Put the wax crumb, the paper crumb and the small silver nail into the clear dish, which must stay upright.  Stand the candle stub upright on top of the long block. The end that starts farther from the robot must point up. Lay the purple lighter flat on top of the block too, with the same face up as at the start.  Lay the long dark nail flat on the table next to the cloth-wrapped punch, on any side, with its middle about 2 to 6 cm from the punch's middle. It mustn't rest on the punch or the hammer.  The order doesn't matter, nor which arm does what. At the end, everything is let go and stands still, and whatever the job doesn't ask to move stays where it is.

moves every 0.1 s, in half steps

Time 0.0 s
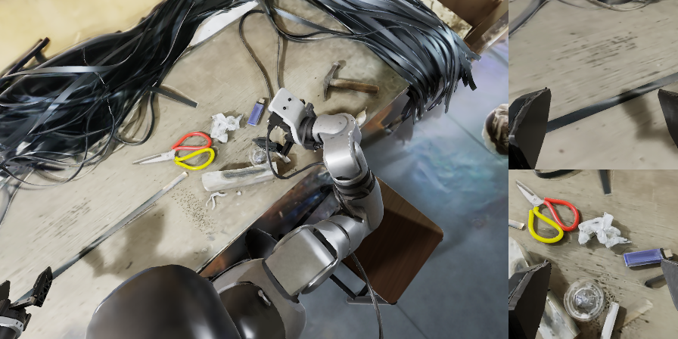C573 R504643319429560537548503587080e552636271 L390649244481561577596494529080e427642190

R512508501498504496460
R522514501493508493460
R545530503488518486460
R564538504485526479478
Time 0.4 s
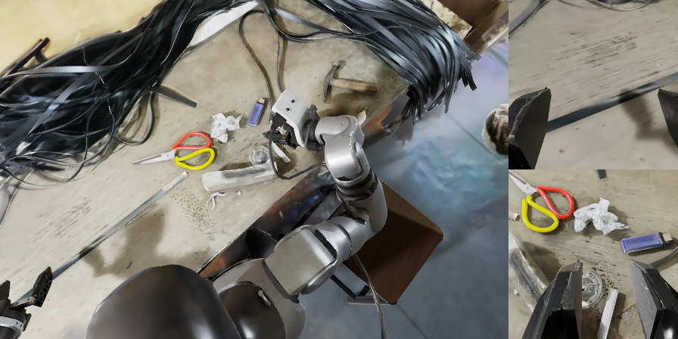C573 R509648318435566537553506584029e553635269 L390649244481561577596494529080e427642190

R551528505489522485491
R553528506488522482500
R561536505485524479500
R555532503488522482500
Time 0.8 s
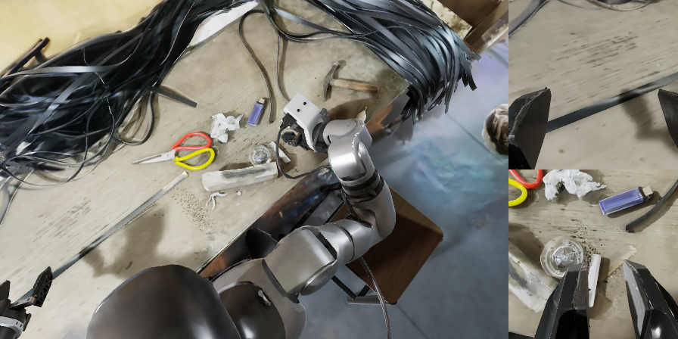C573 R518654319448576538565506576024e555633267 L390649244481561577596494529080e427642190

R555534503487522483500
R558536502487524481500
R554534500486522482500
R546528501490518483500e511482495
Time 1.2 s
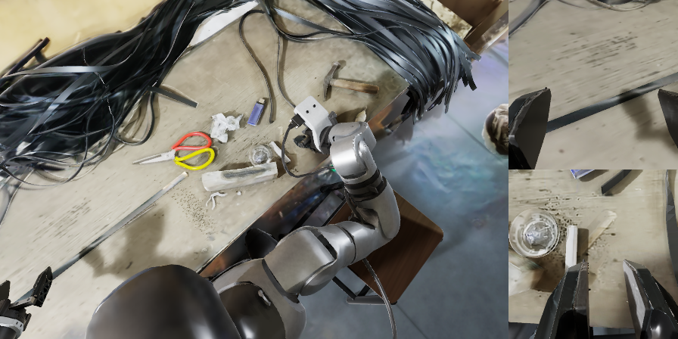C573 R527660319461584538575505566024e557632266 L390649244481561577596494529080e427642190

R543524502491516486500e510482497
R531520498490512490500
R526516502494510491500
R524514500494508491500
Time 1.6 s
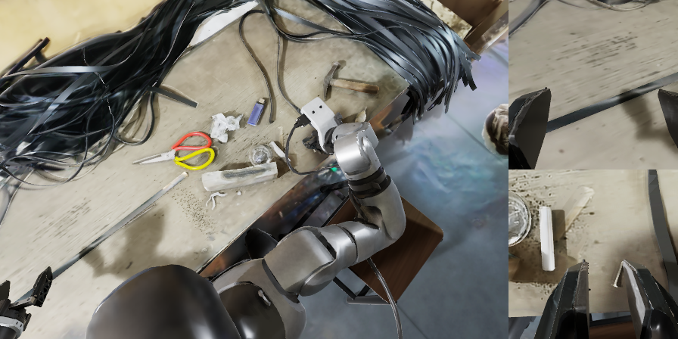C573 R532664319469588536579503561024e558630266 L390649244481561577596494529080e427642190

R520510500495508494500
R520508500495506494500
R520508500497506493500
R519508501499506492500
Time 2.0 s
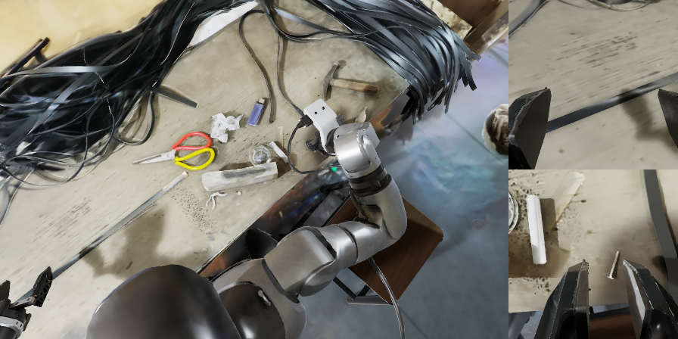C573 R535666318472590534581503558024e558629266 L390649244481561577596494529080e427642190

R520506502499508492500
R516506502496506495500
R510502503
R506498505
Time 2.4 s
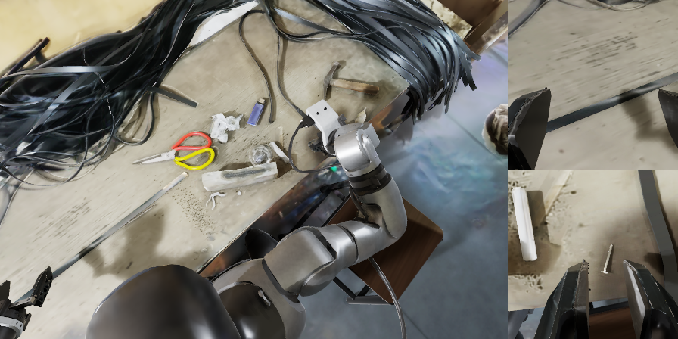C573 R537667318475591532583503556024e558629266 L390649244481561577596494529080e427642190

R505496504
R504496505
R504496505
R503496502
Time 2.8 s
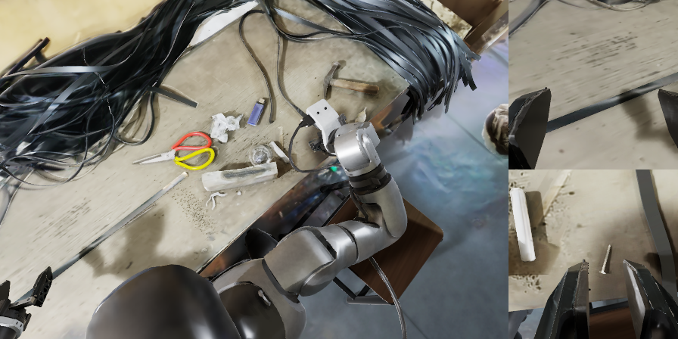C573 R537667318475591533583502556024e558629266 L390649244481561577596494529080e427642190

R502496501
hold
hold
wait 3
R500512503500504500500
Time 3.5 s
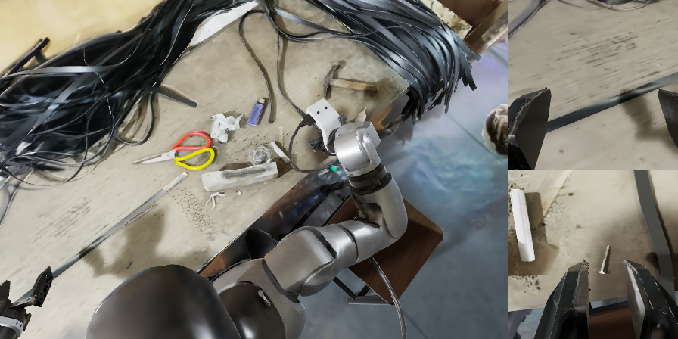C573 R537667318476591533583502556024e558630266 L390649244481561577596494529080e427642190

R501524508501506498500
R500542510500510500500
R501554508500510500500
R501548506500506500500
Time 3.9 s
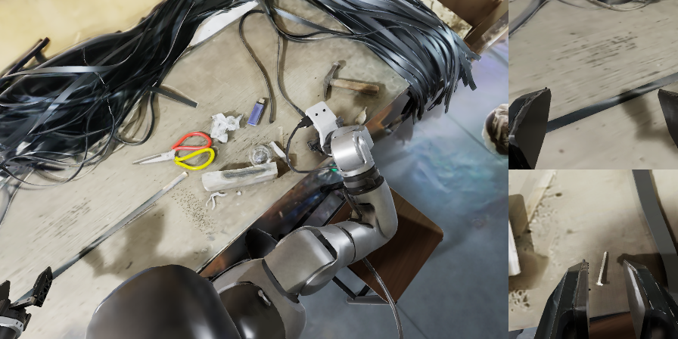C573 R537673320478591535586501551024e556633266 L390649244481561577596494529080e427642190

R500538503
R499522502
R496514499
R496508499
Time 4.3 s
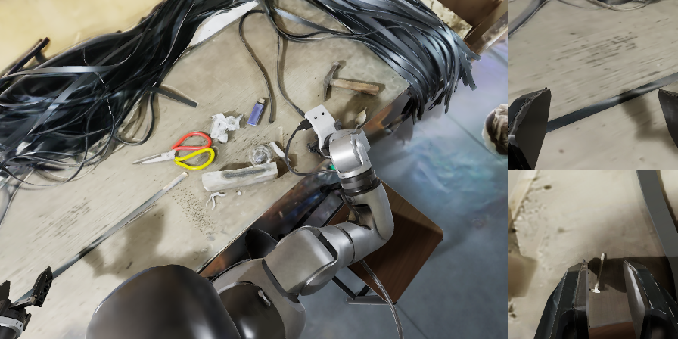C573 R538676320479591536586501551024e555635265 L390649244481561577596494529080e427642190

R496506499
R496506499499500502476
R496506499499500502476
R496502499499500502490
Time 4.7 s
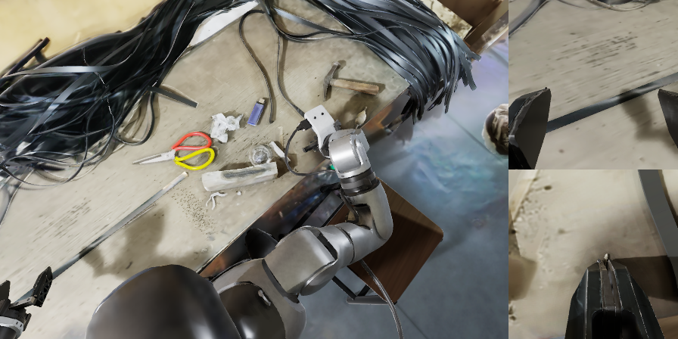C573 R538677320478591536586501551002e555635265 L390649244481561577596494529080e427642190

R497502498
R497502498
hold
R500482497
R500460497
R500440500
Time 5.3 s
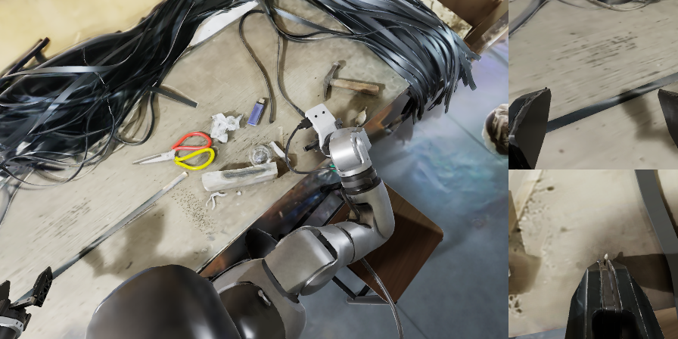C573 R538673320479591535587501550002e555634266 L390649244481561577596494529080e427642190

R498434503e517454517
R498458499
R494478498
R497492500
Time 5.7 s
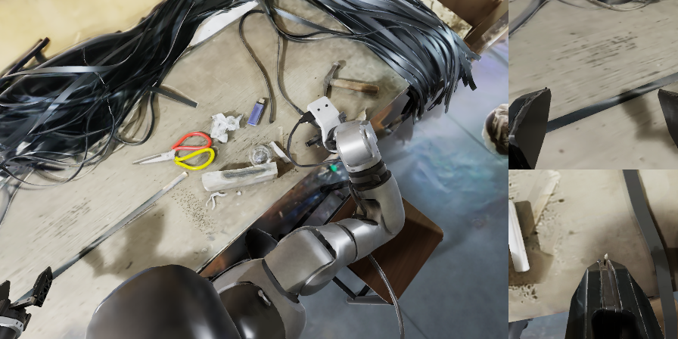C573 R538667320478591535586502550002e557629268 L390649244481561577596494529080e427642190

R500494503
R500494503
R502494504
R500496503
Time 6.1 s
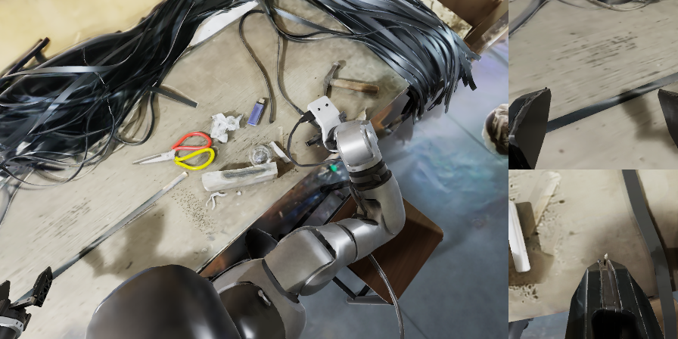C573 R538667320478591535587501550002e557629268 L390649244481561577596494529080e427642190

hold
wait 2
R488498499498494499499
R476500495496490499499
R448502490489478502499
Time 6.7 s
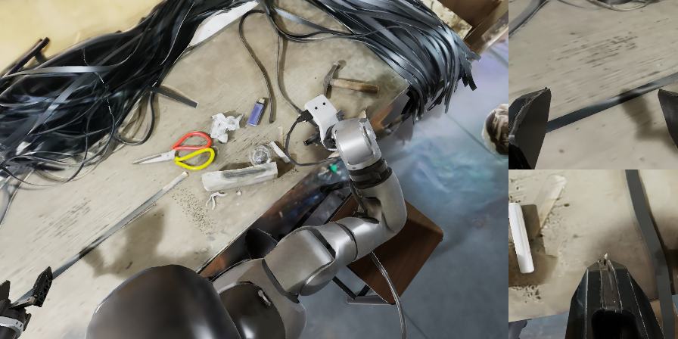C573 R535666320477591534584501554002e557627269 L390649244481561577596494529080e427642190

R427504482484470505499
R445504485486476502499
R445506480483476503499
R435506480483472503499
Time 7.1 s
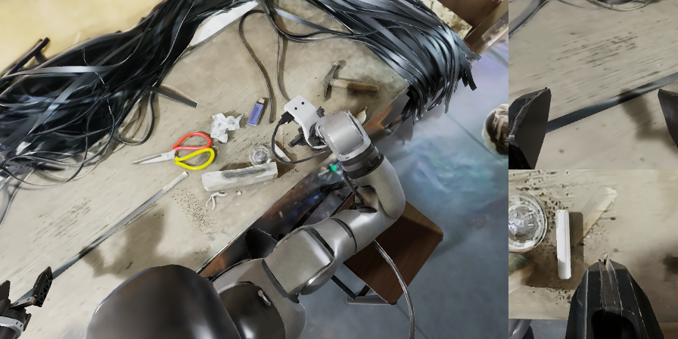C573 R524665318471593523574507567002e555624275 L390649244481561577596494529080e427642190

R440504484485476504499
R439508478483474503499
R436506479482474502499
R441504479483474503499e477468535
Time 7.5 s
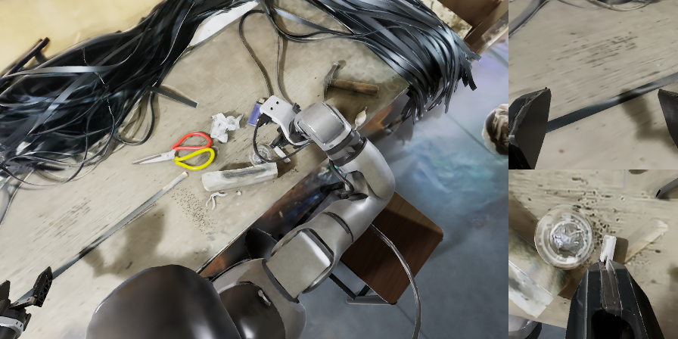C573 R512665316466594511562513578002e551622281 L390649244481561577596494529080e427642190

R454514479484480501499e481470526
R460520483486484502499
R461520486488486503499
R477514491493490500499
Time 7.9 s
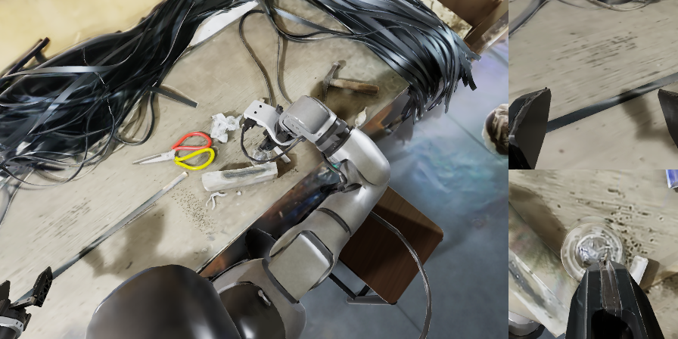C573 R505667314465594501553519582002e548618285 L390649244481561577596494529080e427642190

R489516495496494499499
R494518498e498488503
R493518503e499488502
R491516499
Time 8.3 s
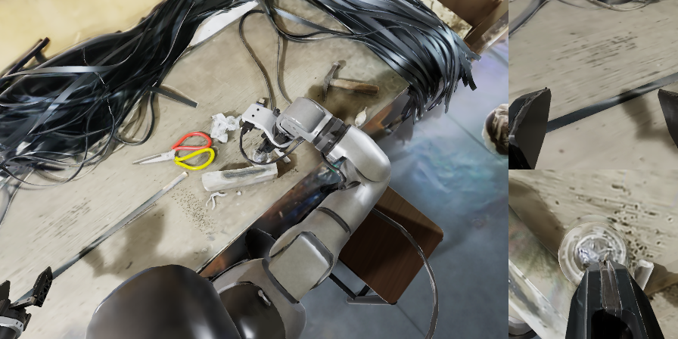C573 R505670313466594499552519583002e547617286 L390649244481561577596494529080e427642190

R490514497
R490512500
R493512500
R494506501e498494503
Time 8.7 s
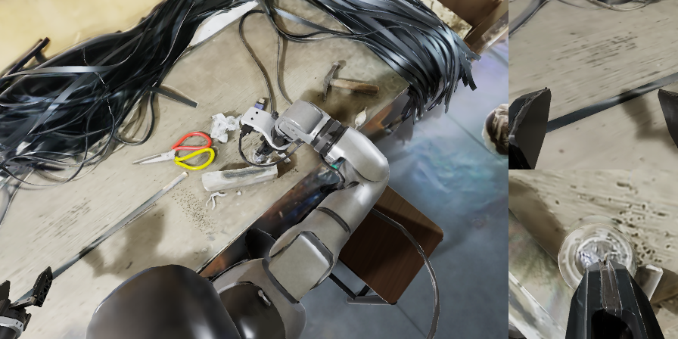C573 R505673313466594499552520583002e547618286 L390649244481561577596494529080e427642190

R495502504e498492503
R494500501
R494498501
R494498501
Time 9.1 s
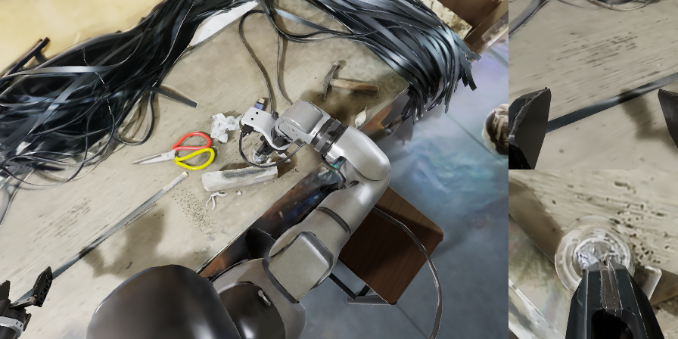C573 R505673313466594499552520583002e547617286 L390649244481561577596494529080e427642190

R494498501
R496498502
hold
hold
